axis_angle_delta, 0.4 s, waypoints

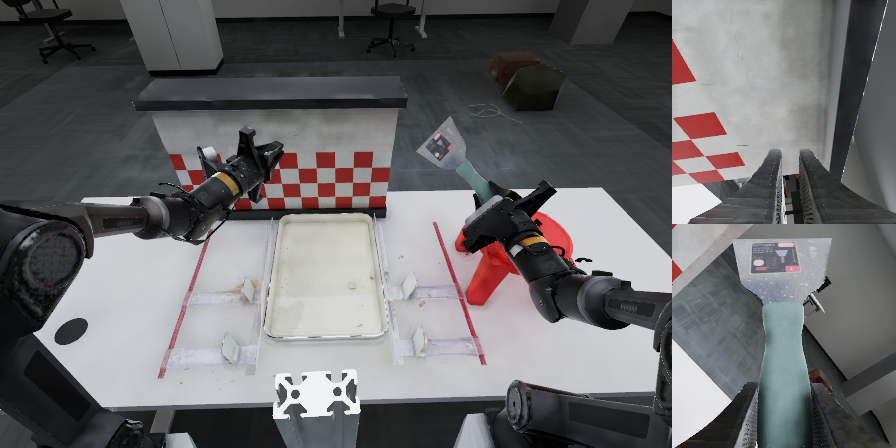R 330 -302 259, 100 3 -5, 6 -61 79, 27. L 455 87 289, 83 -56 1, -8 -10 99, 9. Camera -121 -4 637, 72 -4 -70, -5 -100 -1

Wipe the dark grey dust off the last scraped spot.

right position: -0.7 -3.0 -2.0; rotation: 0.81 0.22 -0.54 20.5; gripper: 0.0
left position: -0.4 0.0 -0.2; rotation: 0.69 -0.17 -0.71 0.7; gripper: 0.9
